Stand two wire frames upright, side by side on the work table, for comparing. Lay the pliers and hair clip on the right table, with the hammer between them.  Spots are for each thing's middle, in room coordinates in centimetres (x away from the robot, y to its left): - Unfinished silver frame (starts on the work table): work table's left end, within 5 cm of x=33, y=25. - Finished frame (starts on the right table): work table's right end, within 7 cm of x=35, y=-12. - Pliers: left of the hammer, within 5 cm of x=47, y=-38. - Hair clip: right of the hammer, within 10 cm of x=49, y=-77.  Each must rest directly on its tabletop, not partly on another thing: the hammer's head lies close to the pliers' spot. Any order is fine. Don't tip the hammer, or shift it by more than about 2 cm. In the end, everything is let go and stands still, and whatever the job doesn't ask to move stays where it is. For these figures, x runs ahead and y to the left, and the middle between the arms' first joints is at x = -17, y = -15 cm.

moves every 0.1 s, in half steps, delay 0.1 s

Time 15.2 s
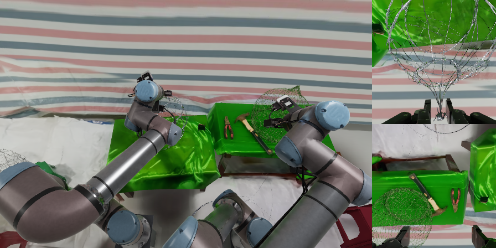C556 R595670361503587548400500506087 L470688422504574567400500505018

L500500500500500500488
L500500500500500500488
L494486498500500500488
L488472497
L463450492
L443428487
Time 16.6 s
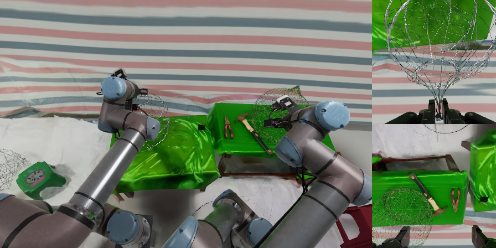C556 R595670361503587548400500506087 L442679416504575566400500505013

L350506462
L356516464
L384532471
L411544477
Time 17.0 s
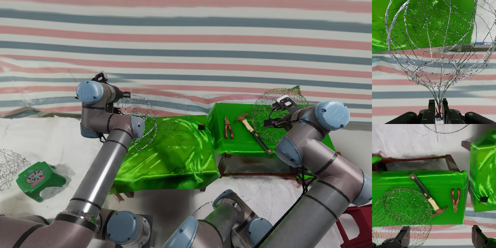C556 R595670361503587548400500506087 L423680411504575566400500505013

L443546485
L465544490
L482534495
L492526496
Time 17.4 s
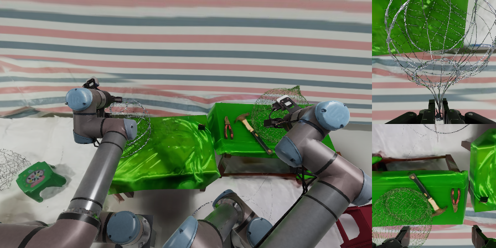C556 R595670361503587548400500506087 L415685409504575566400500505013

L496516498
L498508500
hold
hold
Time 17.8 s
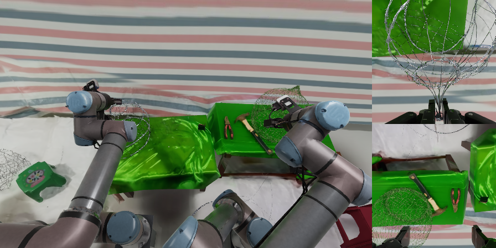C556 R595670361503587548400500506087 L414688409504574567400500505013

L500500500500500500540
L500500500500500500540
L500500500500500500540
L500500500500500500540
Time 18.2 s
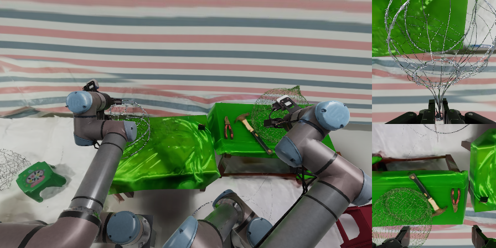C556 R595670361503587548400500506087 L414688409504574567400500505016

L500500500500500500540
L500500500500500500525
L500500500500500500509
L500500500500500500508
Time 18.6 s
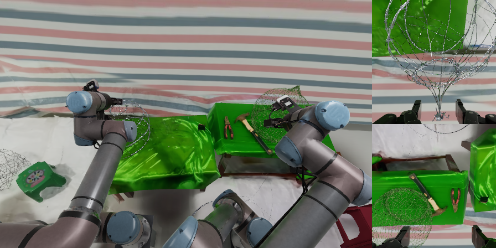C556 R595670361503587548400500506087 L414688409504574567400500505055

hold
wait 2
R492510508 L500490492
R483522515498500500500 L499478486
R466546532494500500500 L500456472
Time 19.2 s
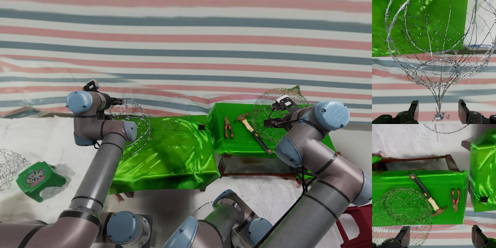C556 R595670361503587548400500506087 L414688409504575567400500505060

R449566547492500500500 L502434460
R428592566490500501500 L517414449502500500511
R411614583488500501500 L531398442502500500511
R395632596486500501500 L547402447500500500523
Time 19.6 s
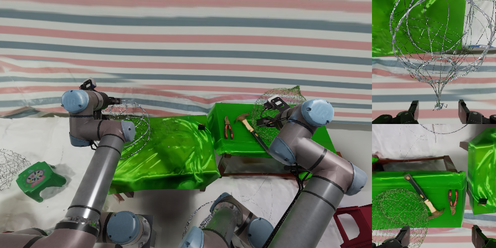C556 R590677366503589546400500506087 L414681405504575567400500505060

R386644603484500501500 L557410453500500500523
R378650607482500501500 L552430463500500500520
R374654609482500501500 L547446473500500500516
R374656609482500501500 L531464482500500500508
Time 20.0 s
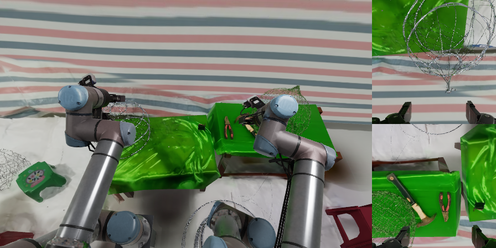C556 R577694378502592540400500506087 L420671399504575567400500505081

R372658609482500501500 L520478491
R372658609482498501500 L512486495
R374658609484498499500 L506492498
R374656611484498499500 L504494498
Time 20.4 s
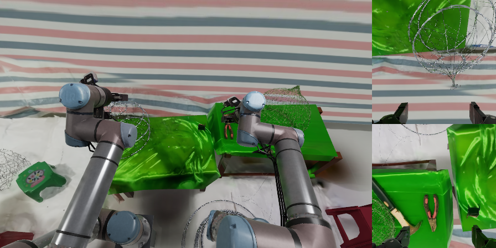C556 R562713392501594533400500506087 L423668397504575566400500505087

R374656611484500499500 L502496498
R374656611484500501500 L502496500
R374656611484500501500
R378654609484500501500
